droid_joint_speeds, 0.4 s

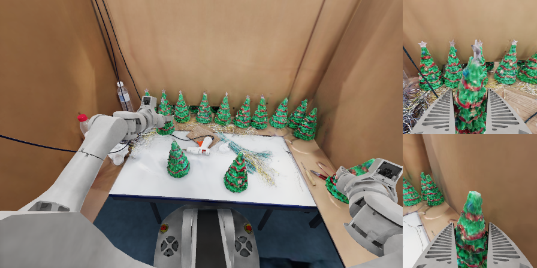R joints -129 4 17 -155 31 -43 -45, 102 -490 141, 63 -62 -47, -70 -71 0, 73. L joints 71 25 9 -105 -33 51 8, 477 219 133, 87 -15 -48, -17 -99 0, 74. Base. Camera -229 28 595, 77 0 -63, 0 -100 0

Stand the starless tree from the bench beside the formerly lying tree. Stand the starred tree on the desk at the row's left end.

[-0.05, -0.09, -0.16, -0.03, -0.05, 0.03, 0.06, 0.43, 0.01, 0.00, 0.00, 0.00, 0.00, -0.01, 0.00, 0.43, 0.000, 0.000, 0.000]
